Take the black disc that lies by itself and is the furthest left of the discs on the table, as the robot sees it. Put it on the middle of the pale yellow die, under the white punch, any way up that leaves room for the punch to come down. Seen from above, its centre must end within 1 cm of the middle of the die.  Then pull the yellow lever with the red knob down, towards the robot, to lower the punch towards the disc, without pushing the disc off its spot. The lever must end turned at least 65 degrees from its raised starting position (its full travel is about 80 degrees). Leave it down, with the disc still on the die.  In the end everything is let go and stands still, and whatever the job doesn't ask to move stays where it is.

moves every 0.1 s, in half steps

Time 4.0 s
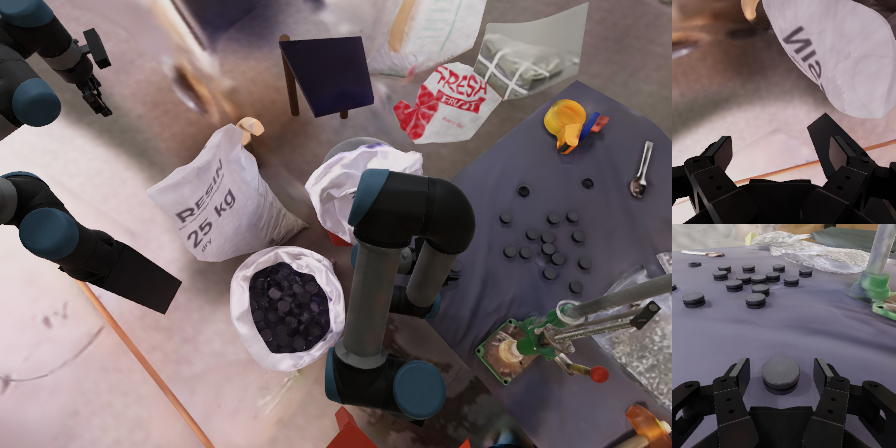C569 R590805334593538501500500400056 L360733420501600502545502411085

hold
hold
R502500502500500500460
R502500502500500500460
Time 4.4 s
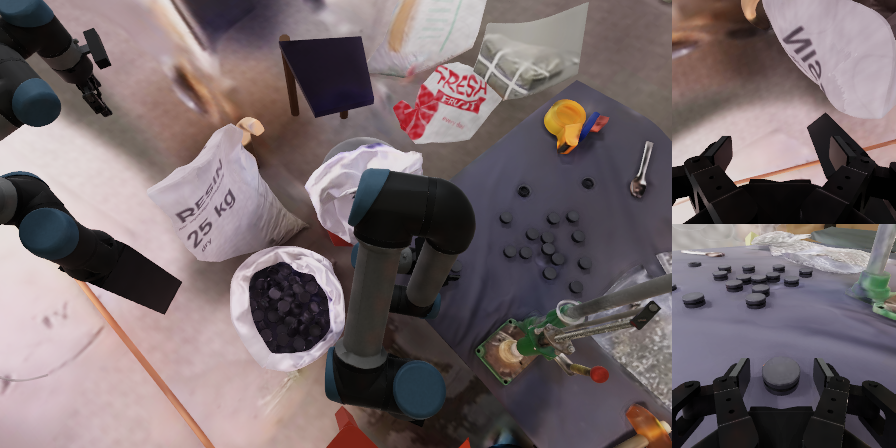C569 R590805334593538501501500400049 L360733420501600502545502411085

R500500502500500500460
R500502500500500500460
R500502500500500500470
R500500500500500500469
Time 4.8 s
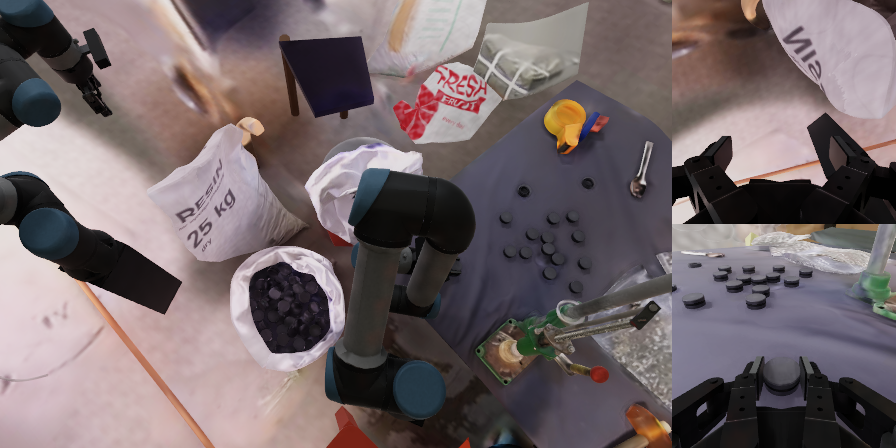C569 R590805334593537501500500400031 L360733420501600502545502411085

R500500500500500500469
hold
hold
hold
